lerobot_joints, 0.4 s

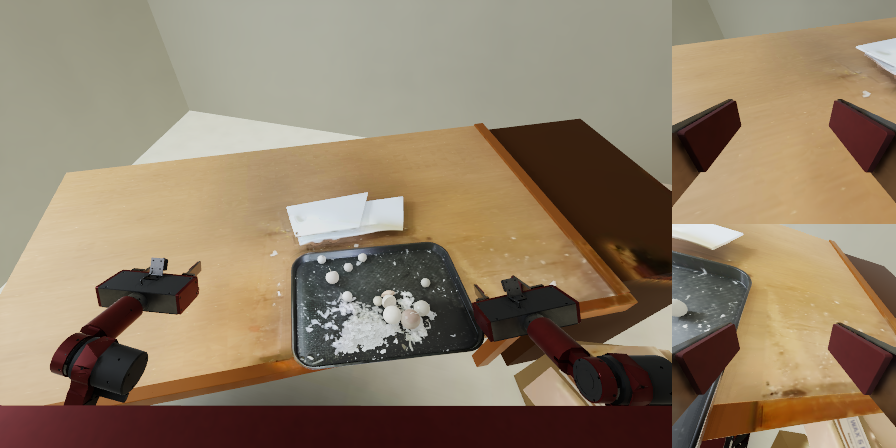R joints 87 -81 -86 -122 7 65 -13, 450 -356 82, 82 -2 -58, 13 -96 23, 76. L joints -70 -91 118 -137 27 62 -14, 496 361 97, 85 -7 -52, -9 -100 -2, 76. Torso joints 561. Base. Head 0 50. Camera 96 -1 718, 65 0 -76, 0 -100 0
{"right_j1.pos": 87.0, "right_j2.pos": -81.4, "right_j3.pos": -85.8, "right_j4.pos": -122.2, "right_j5.pos": 7.5, "right_j6.pos": 64.9, "right_j7.pos": -13.4, "right_grip.pos": 83, "left_j1.pos": -69.7, "left_j2.pos": -91.2, "left_j3.pos": 117.7, "left_j4.pos": -137.2, "left_j5.pos": 26.9, "left_j6.pos": 61.8, "left_j7.pos": -14.0, "left_grip.pos": 82, "t1.pos": 560.7, "forward.pos": 0.0, "left.pos": 0.0, "turn_left.pos": 0.0, "pan.pos": 0.0, "tilt.pos": 49.8}

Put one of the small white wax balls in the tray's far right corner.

{"right_j1.pos": 111.5, "right_j2.pos": -101.4, "right_j3.pos": -90.6, "right_j4.pos": -111.3, "right_j5.pos": -13.4, "right_j6.pos": 98.3, "right_j7.pos": -15.0, "right_grip.pos": 63, "left_j1.pos": -83.9, "left_j2.pos": -95.8, "left_j3.pos": 129.2, "left_j4.pos": -137.8, "left_j5.pos": 24.8, "left_j6.pos": 95.0, "left_j7.pos": -9.6, "left_grip.pos": 63, "t1.pos": 560.7, "forward.pos": 0.0, "left.pos": 0.0, "turn_left.pos": 0.0, "pan.pos": 0.0, "tilt.pos": 49.7}
